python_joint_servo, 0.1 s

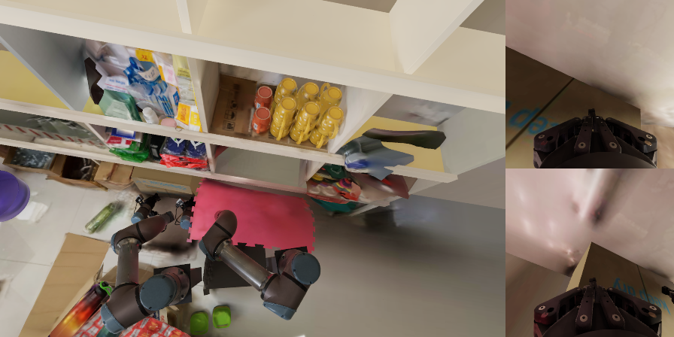R joints 136 28 37 -186 -120 26, 520 250 175, 68 -3 -74, -14 97 -17, 0. L joints 111 43 32 -204 -115 4, 605 527 92, 70 -19 -69, -3 96 -29, 0. Camera 76 -3 1923, 34 -12 -93, -14 -99 7
right.servo_j([2.367, 0.489, 0.648, -3.253, -2.098, 0.447])
right.gripper.move(0.000)
left.servo_j([1.930, 0.745, 0.552, -3.565, -2.000, 0.062])
left.gripper.move(0.000)

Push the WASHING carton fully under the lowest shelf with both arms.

right.servo_j([2.366, 0.518, 0.607, -3.235, -2.097, 0.446])
left.servo_j([1.931, 0.765, 0.521, -3.546, -2.001, 0.063])
